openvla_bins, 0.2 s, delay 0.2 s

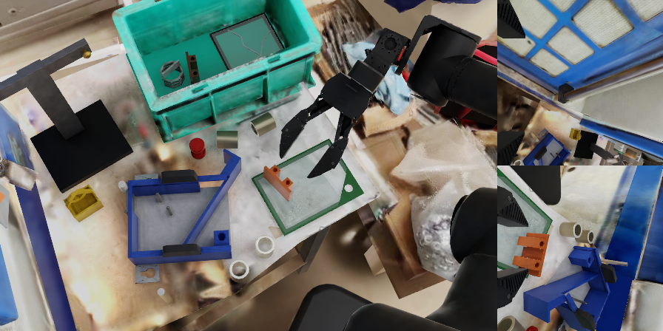R 88 -4 1048, -56 80 24, -80 -59 11, 55. L -174 307 411, -45 -5 89, 62 -74 26, 108. Camera 1032, 0 -35 -94

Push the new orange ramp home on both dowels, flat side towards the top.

126 129 123 148 121 107 84 128 128 128 128 128 128 255
